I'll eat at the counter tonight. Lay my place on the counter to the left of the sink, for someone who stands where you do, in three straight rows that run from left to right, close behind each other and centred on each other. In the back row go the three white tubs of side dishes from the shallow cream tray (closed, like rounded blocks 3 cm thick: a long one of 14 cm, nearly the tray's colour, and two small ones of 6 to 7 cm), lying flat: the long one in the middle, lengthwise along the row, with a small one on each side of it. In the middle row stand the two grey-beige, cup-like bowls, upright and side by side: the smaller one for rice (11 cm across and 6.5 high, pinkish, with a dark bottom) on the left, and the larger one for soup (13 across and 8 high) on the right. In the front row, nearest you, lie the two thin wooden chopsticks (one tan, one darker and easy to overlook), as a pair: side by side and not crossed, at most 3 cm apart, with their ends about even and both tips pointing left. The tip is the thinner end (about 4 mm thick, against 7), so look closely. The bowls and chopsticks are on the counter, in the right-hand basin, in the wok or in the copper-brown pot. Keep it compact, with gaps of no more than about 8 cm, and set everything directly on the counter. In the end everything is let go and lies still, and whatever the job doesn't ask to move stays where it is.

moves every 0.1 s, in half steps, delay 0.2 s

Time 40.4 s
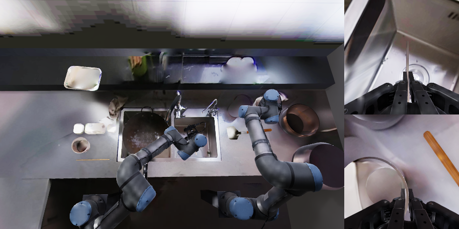C572 R667829367525597501453513413007 L538862327484595528587500550004

L396424436495424493496
L383438444495432493496
L368458452495448493496
L366464457497458492496
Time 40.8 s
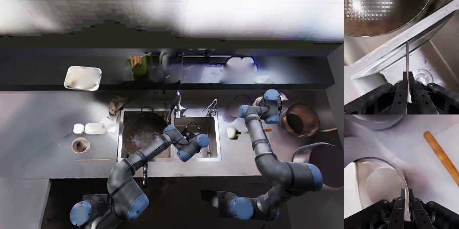C572 R667829367525597501453513413007 L525845315473595516549500587004

L359478464497472492496
L358486468499480492496
L357496472499488494496
L359496472499492494496
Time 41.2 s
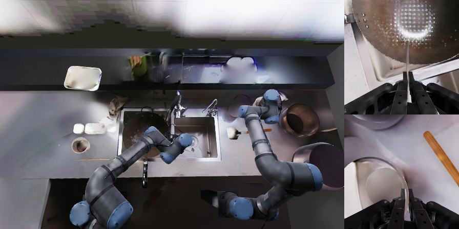C572 R667829367525597501453513413007 L501839307475597507526500597004

R492474497 L359498472497494494496
R485448492500498500494 L359498472499492494496
R437452473500486500494 L357498472499492494496
R398476454500476500494 L357498472499492494496
